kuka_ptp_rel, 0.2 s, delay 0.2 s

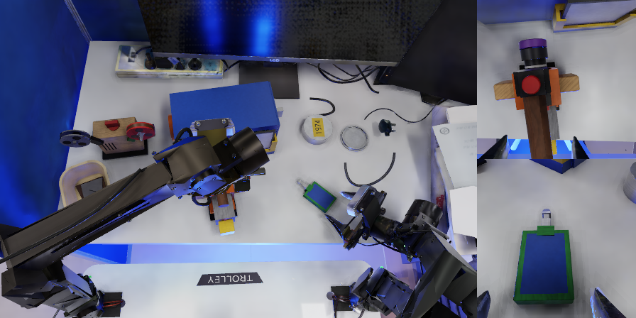R joints -37 73 16 -23 -63 -81, 206 -270 34, 57 67 -48, 76 -65 0, 71. L joints -61 100 103 -79 -16 -61, 225 11 208, 32 -8 -95, 4 -100 9, 44. Camera 7 -2 856, 37 -3 -93, -2 -100 3

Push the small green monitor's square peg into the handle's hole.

R: GRIP(71.7)
L: PTP_REL {A1 -0.02, A2 2.89, A3 2.96, A4 -2.62, A5 0.22, A6 -3.16}
L: GRIP(44.3)
